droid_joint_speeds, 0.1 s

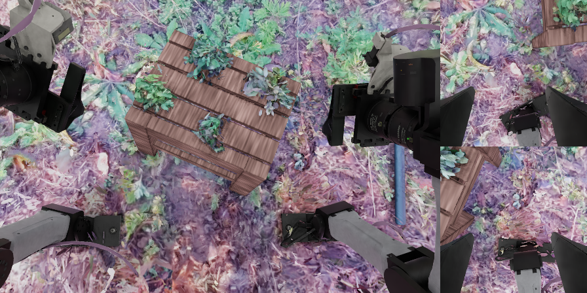R joints 15 65 99 -91 3 10, 176 -266 303, 54 9 -83, 9 -99 -5, 87. L joints -14 74 112 -92 8 14, 207 241 354, 52 -27 -81, -50 -87 -3, 82. Camera -19 10 850, 27 -6 -96, -2 -100 6

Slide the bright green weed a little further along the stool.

[0.00, 0.00, 0.00, 0.00, 0.00, 0.00, 0.00, 0.00, 0.00, 0.00, 0.00, 0.00, 0.00, 0.05]
